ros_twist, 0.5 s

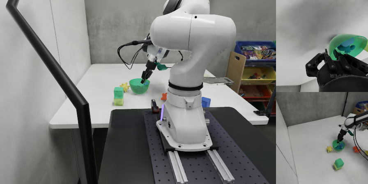R 721 84 63, -1 40 -91, -85 48 22, 32. Camera -608 197 555, 92 -5 -40, -5 -100 0

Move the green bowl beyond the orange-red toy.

twist: {linear: {x: 0.000, y: 0.000, z: 0.001}, angular: {x: -0.01, y: 0.00, z: 0.00}}
gripper: {position: 0.000}
